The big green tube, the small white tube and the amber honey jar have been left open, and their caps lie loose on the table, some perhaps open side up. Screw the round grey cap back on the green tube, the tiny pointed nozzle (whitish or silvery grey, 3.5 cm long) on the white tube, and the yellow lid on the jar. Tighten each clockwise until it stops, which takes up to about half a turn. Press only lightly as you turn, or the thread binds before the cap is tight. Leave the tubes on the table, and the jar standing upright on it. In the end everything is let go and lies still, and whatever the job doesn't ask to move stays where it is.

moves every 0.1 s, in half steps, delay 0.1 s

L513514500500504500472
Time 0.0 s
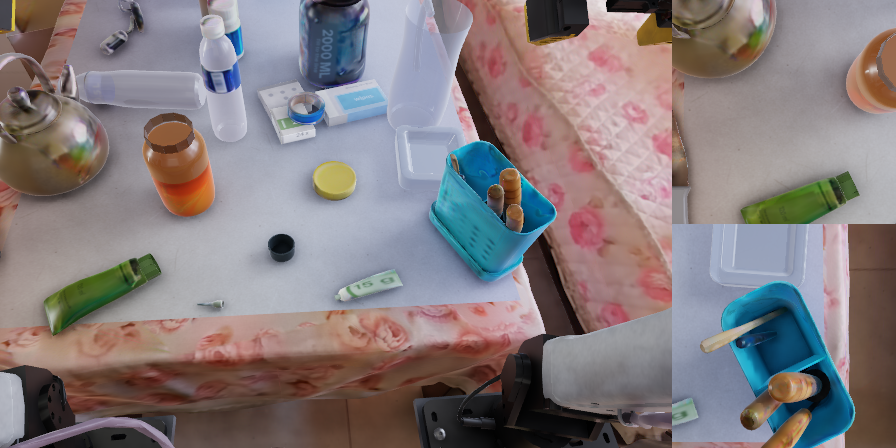C555 R561562348496589545600501508094 L421559336496587549600501507094

L526530501500508500472
L554562499500516500486
L578580493503522500500
L594598489503526500500
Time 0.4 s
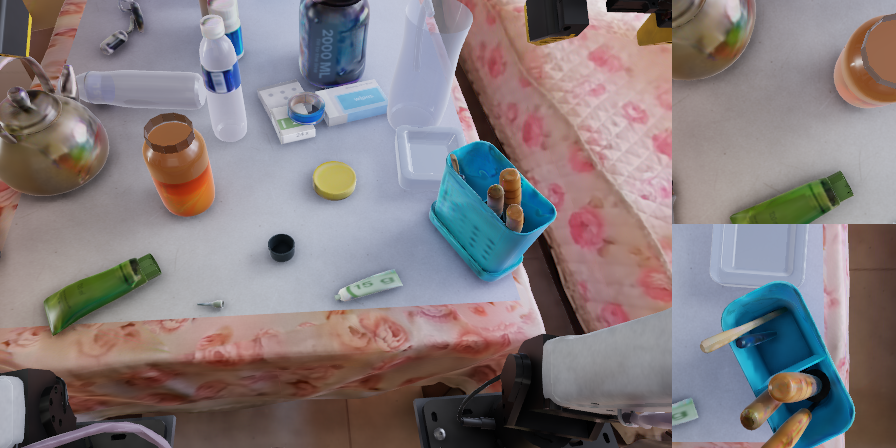C555 R561562348496589545600501508094 L427567337500588548600501499066

L597606489503526500500
L598614491502524499500
L596616490499524498500
L594616489499522498500
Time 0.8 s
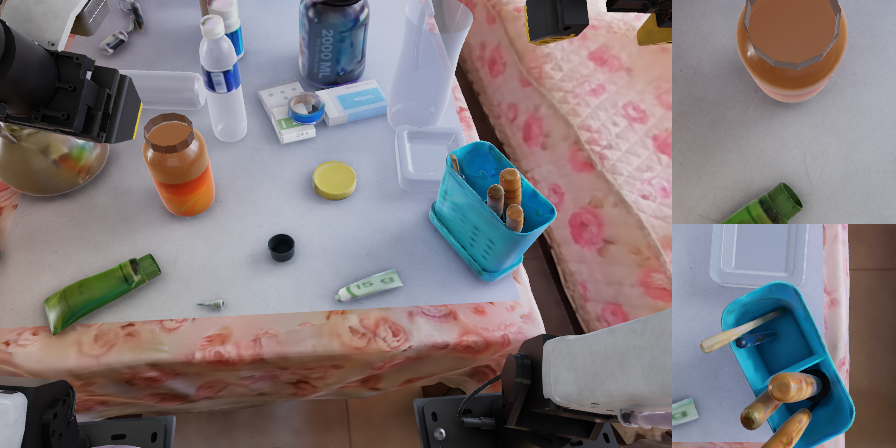C555 R561562348496589545600501508094 L445586337509586549598501479066

L594614489499524498500
L594614489500524497500
L594616491499524498500
L593624490496524501500
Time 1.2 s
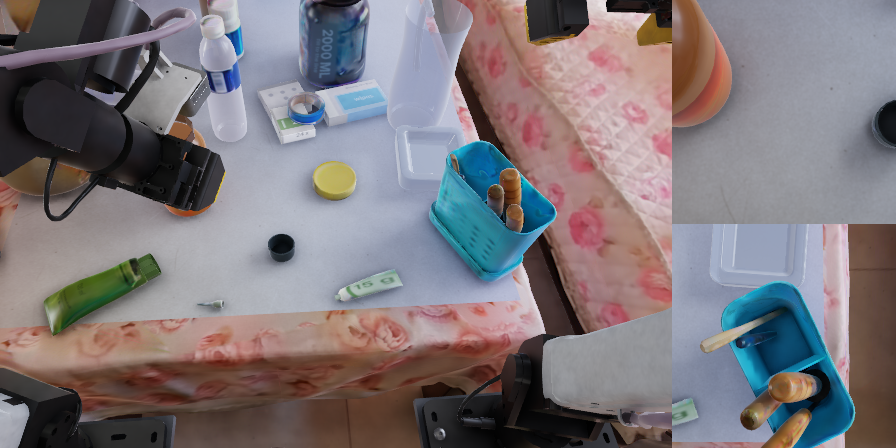C555 R561562348496589545600501508094 L465608337521585549591501459066

L592628488494526502500
L578620486494522502500
L565614486494518502500
L538588487494510502500
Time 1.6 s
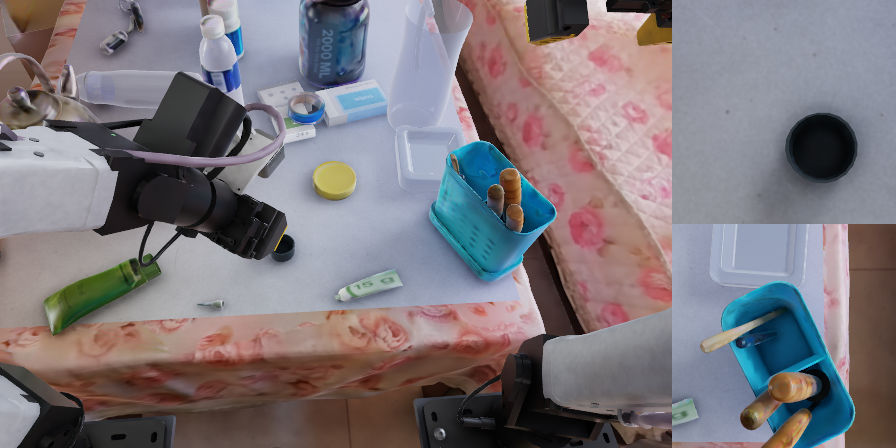C555 R561562348496589545600501508094 L479626337528585545585500447066

L518566487494504502500
L504534492
L502516493
L502506493
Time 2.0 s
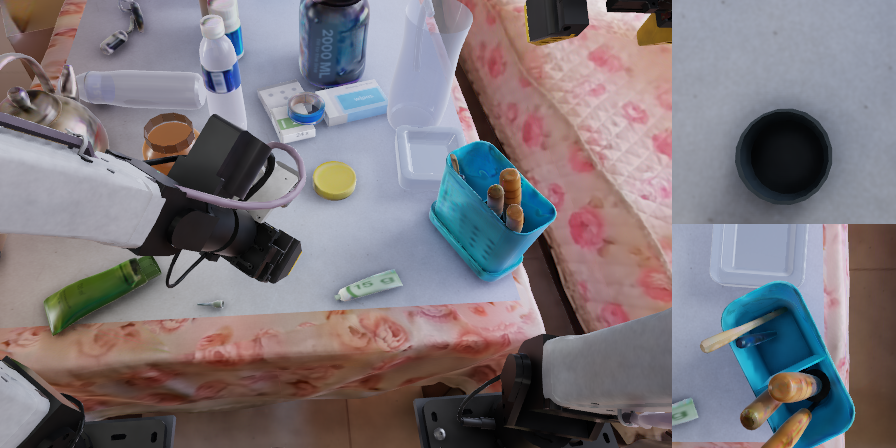C555 R561562348496589545600501508094 L482635336529586542582500443066

L502504496
L502504496
L502504496
L502504496
L500504497
hold
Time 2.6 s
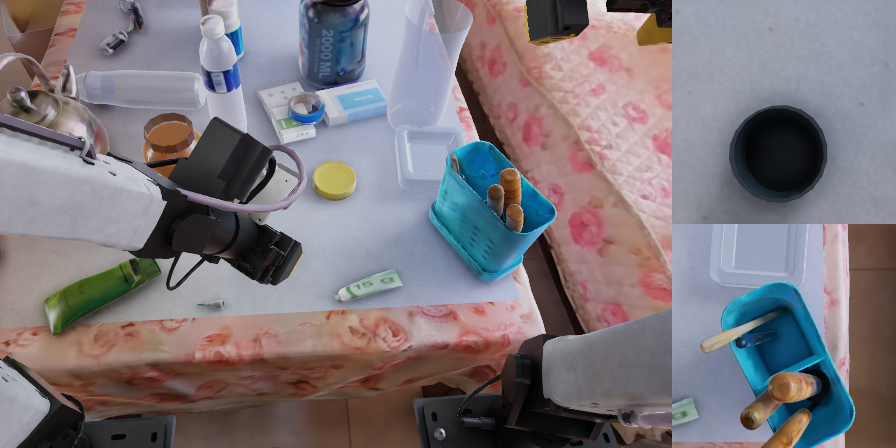C555 R561562348496589545600501508094 L483636335529586542583500444066

hold
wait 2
L503506508
L508512514
L514526525
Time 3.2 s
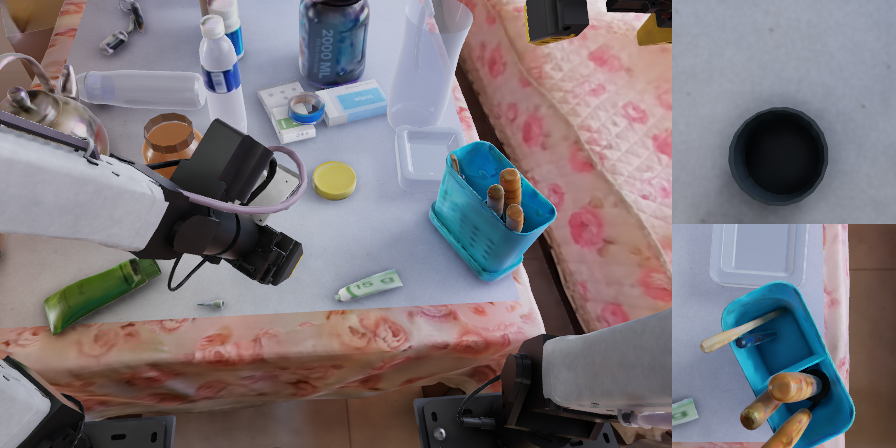C555 R561562348496589545600501508094 L483637336529586542583499444066

L519532538
L518534537
L517530535
L513520528505500496500
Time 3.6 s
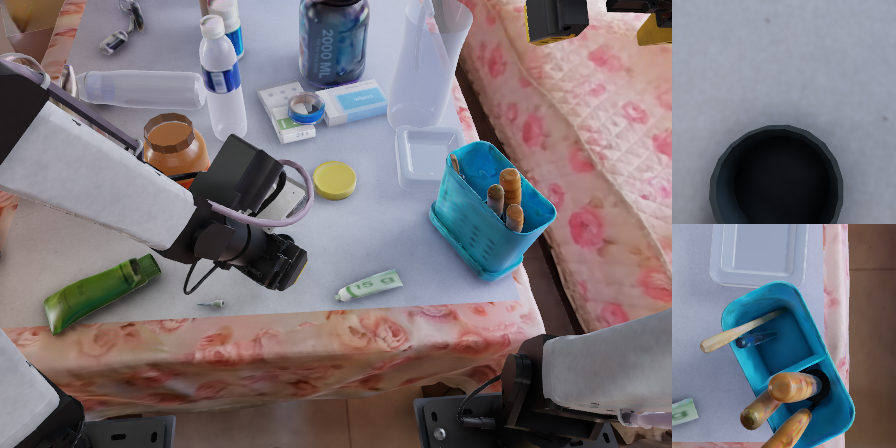C555 R561562348496589545600501508094 L484646338528587541583499444066

L509518521
L506504518
L504498515
L504494512
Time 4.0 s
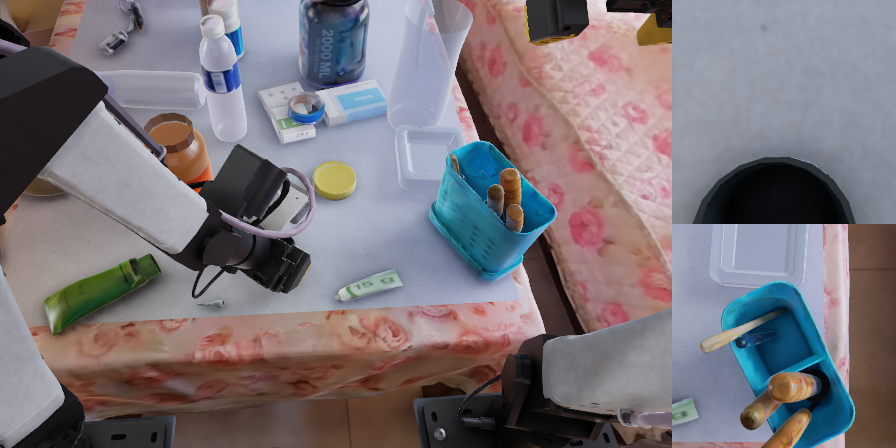C555 R561562348496589545600501508094 L485649339528587541583499444066

L505492514
L504492515
L502492513
L504492512
L506492511
L504494509
L502496506
L500498503
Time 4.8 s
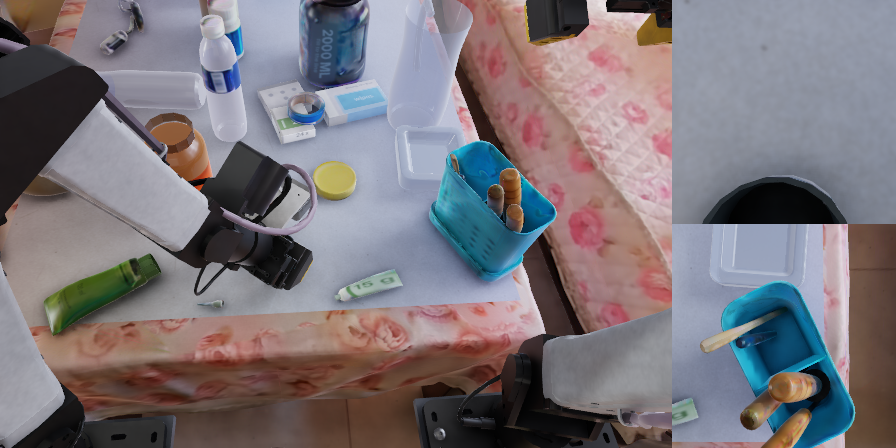C555 R561562348496589545600501508094 L486648340529586542583500444066

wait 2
L498500501500500500493
L498500501500502500493
L500500500500502500486
L502500499500502500486
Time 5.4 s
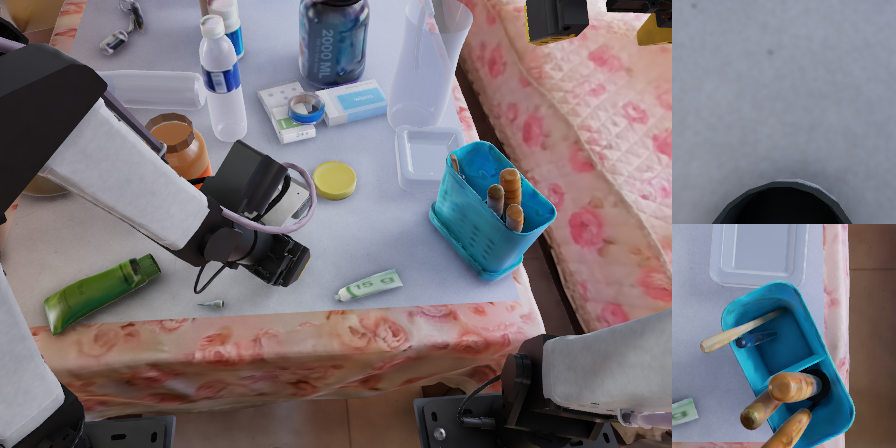C555 R561562348496589545600501508094 L486648341529586542583500444057

L502500499500500500486
L502500499500500500486
L502500499500500500486
L502500499500500500486
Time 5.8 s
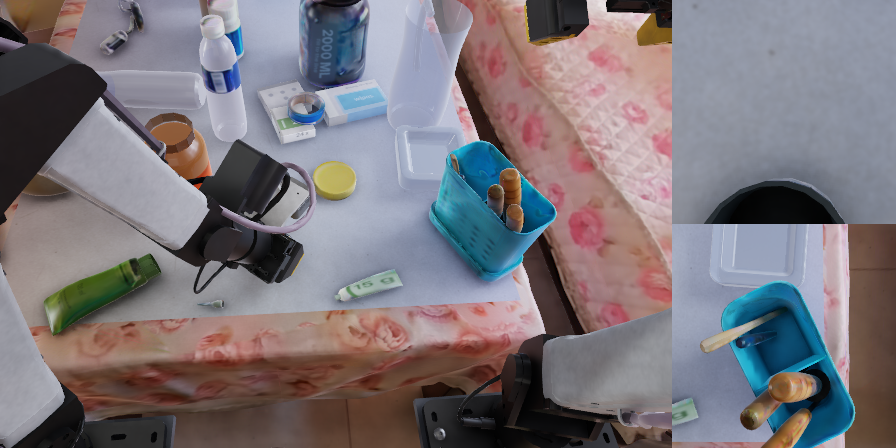C555 R561562348496589545600501508094 L486648341529586542583500444039

L502500499500500500493
L502500499500500500493
L502500499500500500493
hold
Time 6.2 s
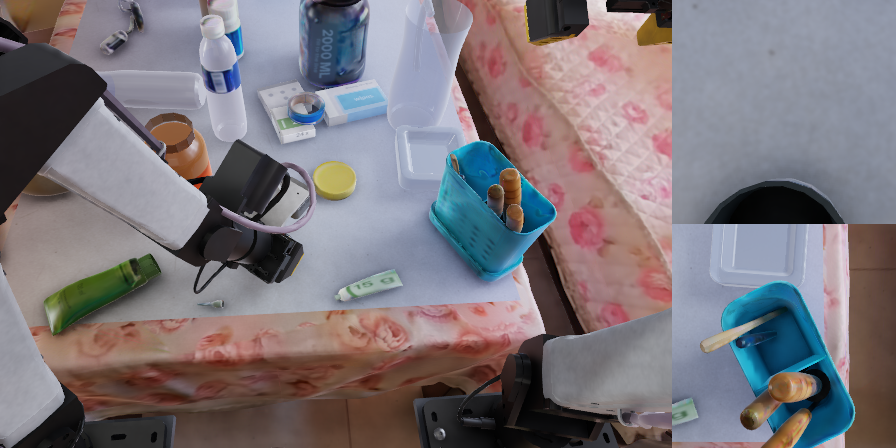C555 R561562348496589545600501508094 L486648341529586542583500444038

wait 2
L500482500
L500462500
L500422500499496496490
L505382506500494490490
L514372515493482475490
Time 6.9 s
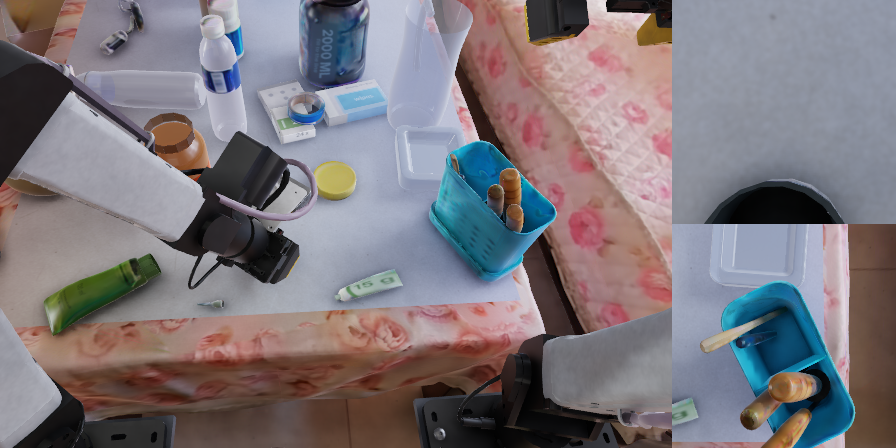C555 R561562348496589545600501508094 L484644338526589537583500444038

L517384512483470465490
L508414501466458455490
L508430491456450448490
L513432490452446444490
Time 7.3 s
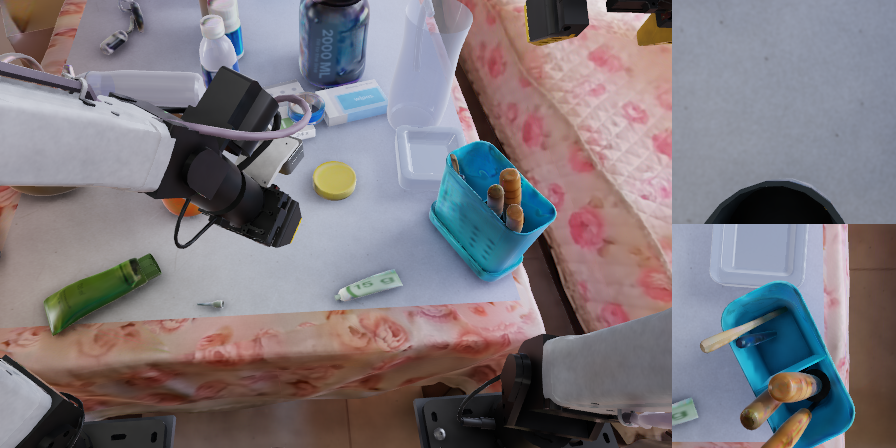C555 R561562348496589545600501508094 L485629339532590531589483458038

L516430488451444442490
R485508496502498509493 L519426488450444440490
R471518492502498519493 L518424487447444440490
R437534483505496539486 L518428487447444440490
